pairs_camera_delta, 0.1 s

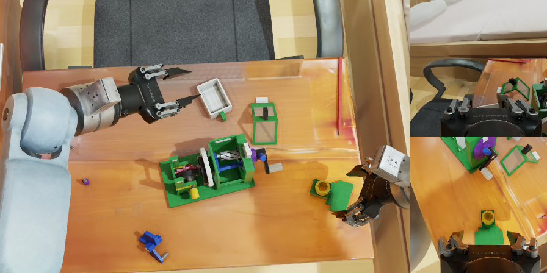R 250 106 1054, -33 16 93, 40 -87 29, 78. L -24 -92 1020, 72 -23 65, 35 93 -6, 43. Camera 1099, 0 -31 -95

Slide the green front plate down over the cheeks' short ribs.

R: position x=+13 y=+1 z=+4 rotation rx=+0.0 ry=+0.2 rz=-1.0 grip=+1 | L: position x=+0 y=+0 z=+0 grip=+1
